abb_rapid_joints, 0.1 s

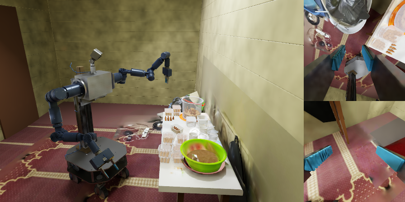R joints 112 -80 61 77 -6 -51 -143, 637 -421 -81, 74 -1 -68, -4 -100 -3, 92. L joints -166 -46 111 -67 -46 135 -49, 463 703 302, 0 0 -100, 78 -62 0, 34. Torso joints 505. Base. Head 36 38. Camera 1479 -1243 872, -50 80 -34, 85 53 0
T_ROB_R: MoveAbsJ [112.1,-79.7,60.6,77.5,-5.6,-50.8,-143.0], vmax, fine, tool0;
T_ROB_R: g_MoveTo 91.9;
T_ROB_L: MoveAbsJ [-165.6,-46.0,111.1,-66.9,-45.7,134.7,-48.8], vmax, fine, tool0;
T_ROB_L: g_MoveTo 34.3;
Set_torso [504.6];
Set_base [0.0,0.0,0.0];
Set_head [35.9,37.9];

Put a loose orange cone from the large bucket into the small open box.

T_ROB_R: g_MoveTo 91.6;
T_ROB_L: g_MoveTo 34.0;
Set_base [9.6,2.4,-0.9];
Set_head [35.8,37.9];
